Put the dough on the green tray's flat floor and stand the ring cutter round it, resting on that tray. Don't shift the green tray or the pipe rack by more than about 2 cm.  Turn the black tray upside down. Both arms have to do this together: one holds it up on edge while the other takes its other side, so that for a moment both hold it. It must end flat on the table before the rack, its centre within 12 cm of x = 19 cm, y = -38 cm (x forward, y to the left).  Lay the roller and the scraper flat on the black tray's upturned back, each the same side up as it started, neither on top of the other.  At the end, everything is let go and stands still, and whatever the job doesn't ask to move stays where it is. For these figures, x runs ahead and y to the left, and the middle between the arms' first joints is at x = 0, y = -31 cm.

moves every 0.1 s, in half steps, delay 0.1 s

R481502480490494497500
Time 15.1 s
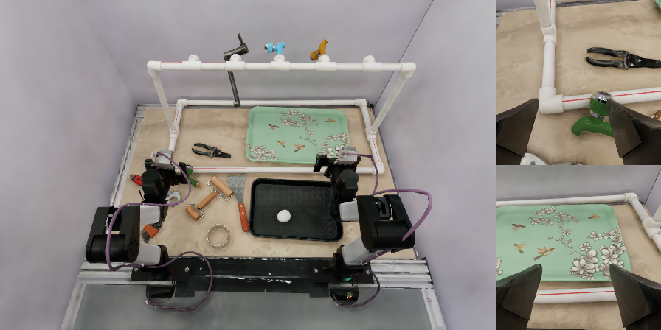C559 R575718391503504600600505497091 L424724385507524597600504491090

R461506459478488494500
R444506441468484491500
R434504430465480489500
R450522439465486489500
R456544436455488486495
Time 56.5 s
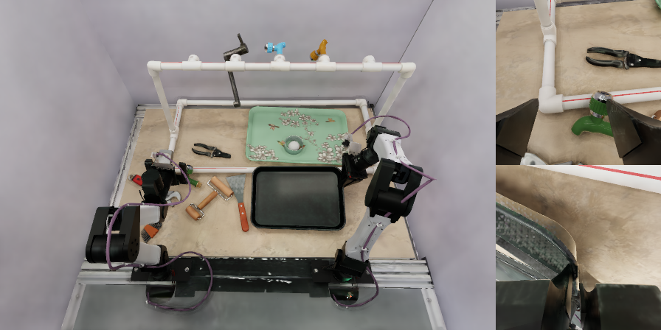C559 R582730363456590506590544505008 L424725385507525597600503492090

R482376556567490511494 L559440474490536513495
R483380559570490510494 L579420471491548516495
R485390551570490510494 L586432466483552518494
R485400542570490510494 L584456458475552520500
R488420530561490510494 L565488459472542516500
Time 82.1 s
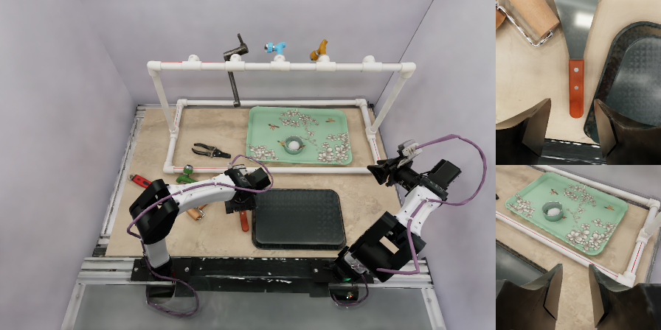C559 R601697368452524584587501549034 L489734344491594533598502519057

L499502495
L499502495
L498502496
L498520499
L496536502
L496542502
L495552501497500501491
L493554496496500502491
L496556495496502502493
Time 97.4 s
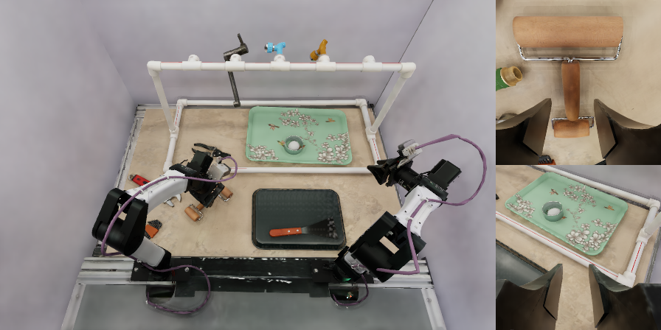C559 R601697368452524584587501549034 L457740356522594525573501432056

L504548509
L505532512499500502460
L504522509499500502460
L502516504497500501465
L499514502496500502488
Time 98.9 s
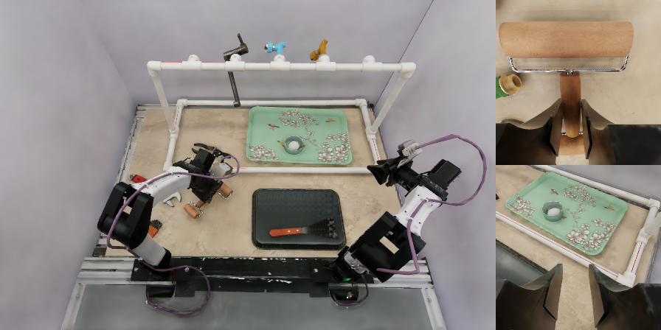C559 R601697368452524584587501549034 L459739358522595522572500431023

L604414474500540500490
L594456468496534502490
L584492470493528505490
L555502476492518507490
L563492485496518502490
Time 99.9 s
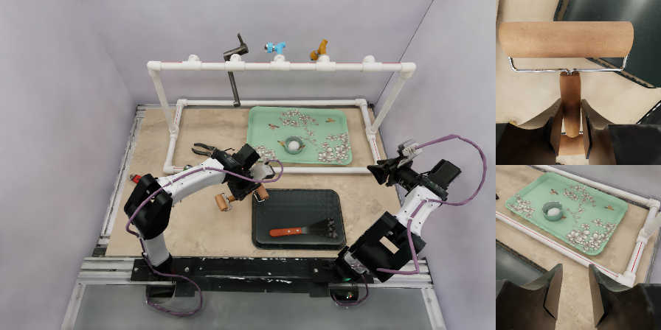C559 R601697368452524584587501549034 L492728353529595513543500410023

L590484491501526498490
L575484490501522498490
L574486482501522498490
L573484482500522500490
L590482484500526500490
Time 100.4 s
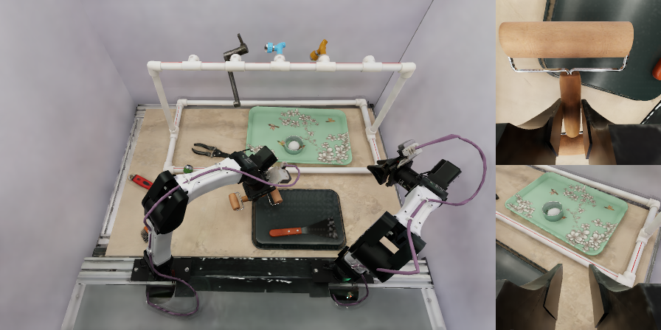C559 R601697368452524584587501549034 L505729353530595510532500405023

L573484484500522500490
L571486481500524500490
L567486479497524501490
L584484481500526500490
L568484481498522499490
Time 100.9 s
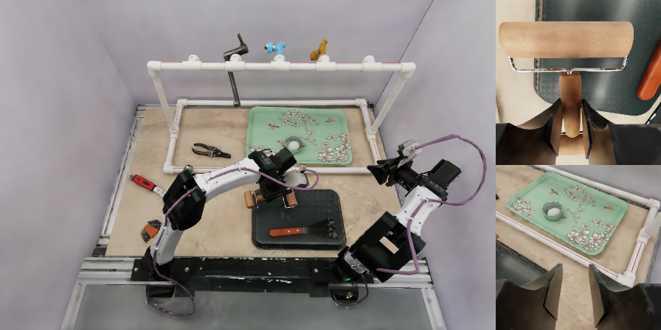C559 R601697368452524584587501549034 L520729352532595507519501402023

L558498475497522501490
L544504475496522502490
L542504483497518501490
L533512482497514501490
L521514480497510501490
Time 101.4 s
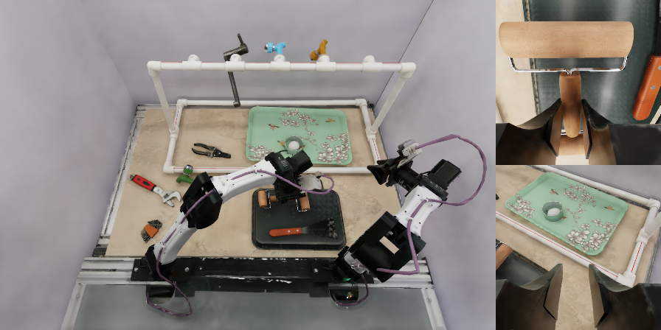C559 R601697368452524584587501549034 L531733351532595503507501400023

L514510483498506499490
L514504487
L514506487
L512512486
L511518485
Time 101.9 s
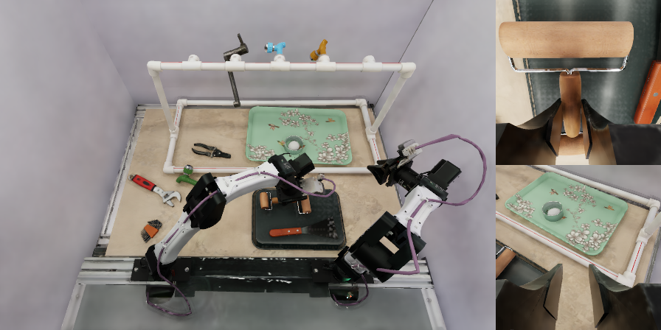C559 R601697368452524584587501549034 L532736350532595502506500400023

L511518485
L511518488
L511514488
L510508487
L508506486
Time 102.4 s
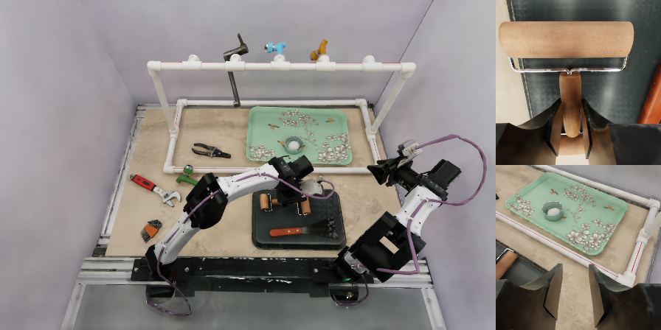C559 R601697368452524584587501549034 L533739350532595502506500400023

L506504485
L504504484
L503504486
L503504486
L502504488
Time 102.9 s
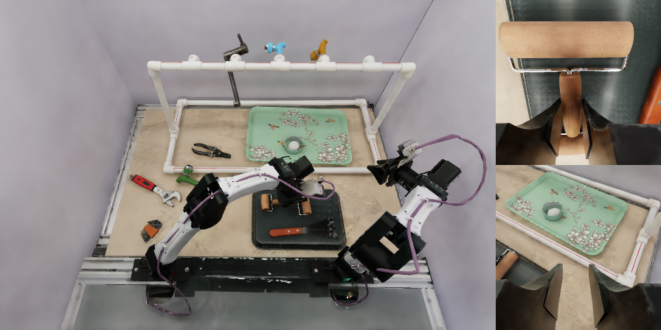C559 R601697368452524584587501549034 L534739350533594502505500400023

L499504493
L498502496
L497502498
L497502498
L497502498
L498502496
L498502496
L497502498
L497502498
L497502498
L497502498
L497502498
L497502498
L497502498
L497502498
L497502498
L497502498
hold
L498498499499500502524
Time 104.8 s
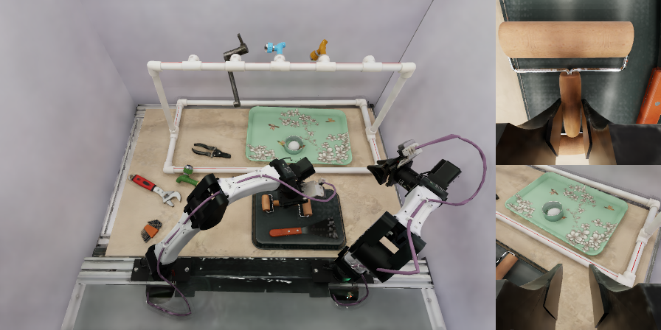C559 R601697368452524584587501549034 L534739349533594502504501400023

L498494499499500502524
L500486500500500500520
L508472509505500496500
L509444512507500495500
L512416516508500493500
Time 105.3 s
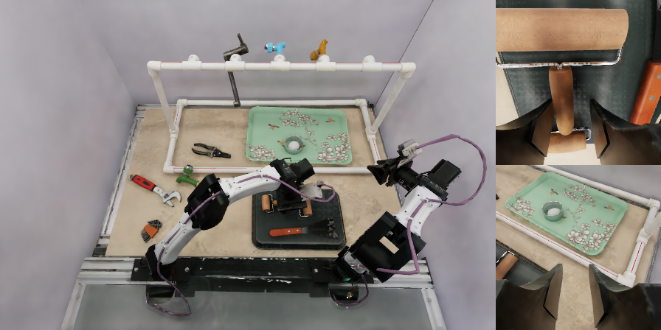C559 R601697368452524584587501549034 L532740346529596497504496400046

L506388517509500492500
L494374515509500492500
L481392512509500496500
L475406511508500498500
L483426513509500496500
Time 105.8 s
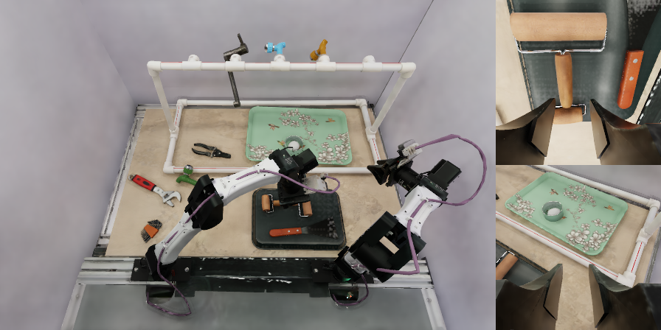C559 R601697368452524584587501549034 L532726346530595497504496400046

L493440517511500493500
L499450518512502491500
L504454521513502489500
L506454522514502487500
L509454524514500487500
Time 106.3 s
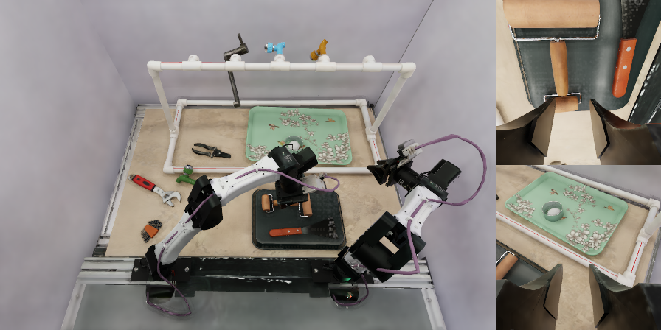C559 R601697368452524584587501549034 L529723345526596495504494400046

L509454524514500487500
L509456524514500487500
L507462520511500488500
L505474515509500492500
L504492509505500496500
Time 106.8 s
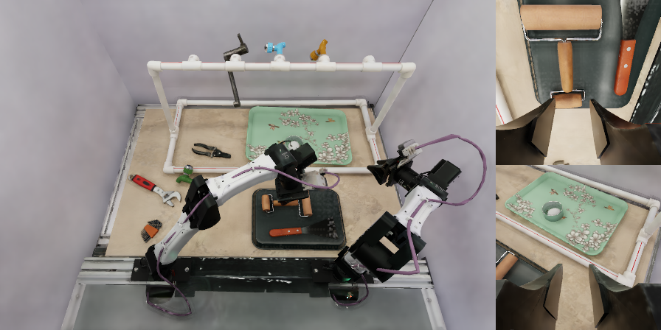C559 R601697368452524584587501549034 L530718347531595499503498400046

L502508504
L502516501
L501516498
L501516498
L501516498
L501516498
L501516498
L501516498
L501514498
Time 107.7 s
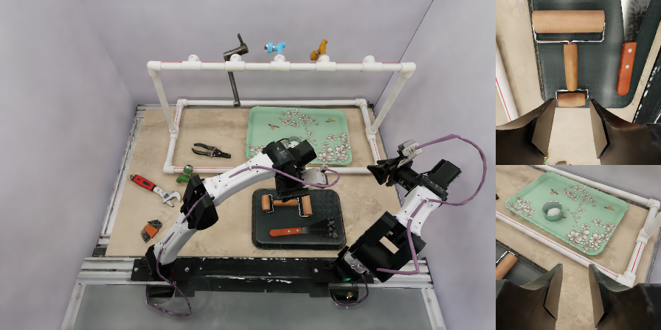C559 R601697368452524584587501549034 L531716348533594501503500400046

L501512498
L499506497
hold
hold
hold
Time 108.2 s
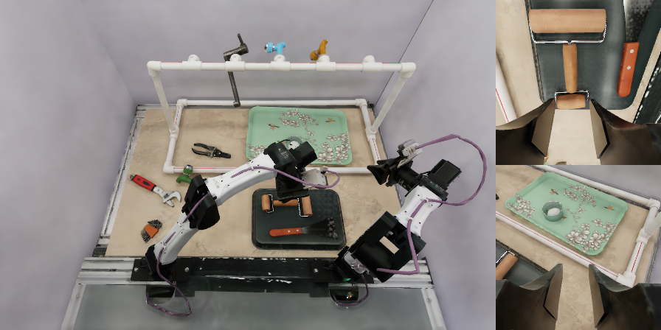C559 R601697368452524584587501549034 L531718348532595501503500400046

hold
hold
hold
hold
hold
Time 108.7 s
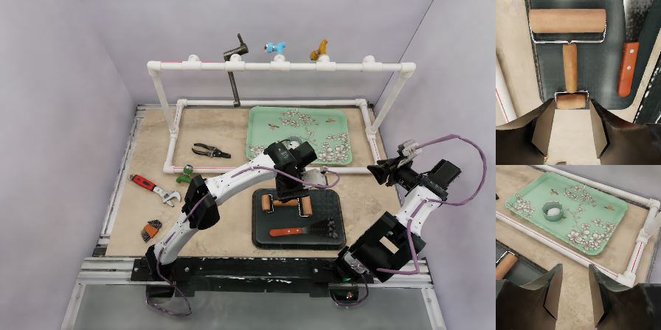C559 R601697368452524584587501549034 L531718348532595501503500400046

hold
hold
hold
hold
hold
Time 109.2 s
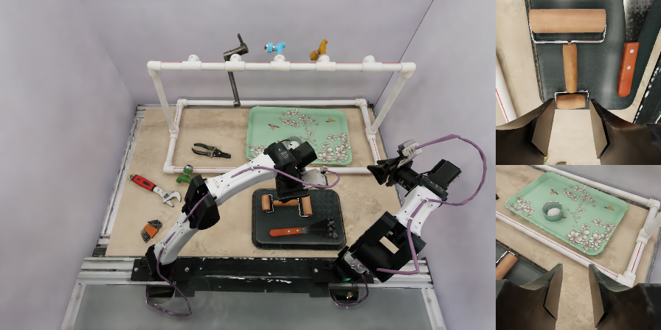C559 R601697368452524584587501549034 L531718348532595501503500400046

done
